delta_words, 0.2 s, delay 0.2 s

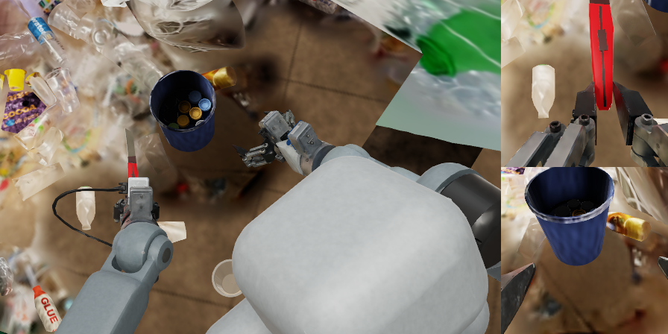R -4 1253 501, -59 60 53, 66 0 75, 101. L -256 1318 369, -23 80 55, 97 23 8, 16. Camera 1484, 0 95 31, 100 0 0

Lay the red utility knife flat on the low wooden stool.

R left 22 up 1 near 36 tipaway 8 ccw 11 tipleft 1 close 10 L right 5 up 64 near 6 tipaway 4 cw 24 tipleft 11 close 16
